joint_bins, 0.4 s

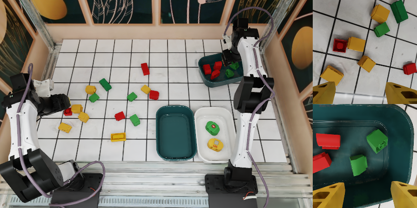R joints -3 138 135 -68 9 -22, 536 -367 119, 30 -18 -94, 23 -94 25, 49. L joints 26 70 59 -57 18 6, 265 374 170, 46 -13 -88, 21 -94 25, 53. Camera -163 -23 964, 48 2 -88, 1 -100 -1

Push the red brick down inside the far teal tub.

128 129 128 128 128 128 137 128 128 128 128 128 128 148
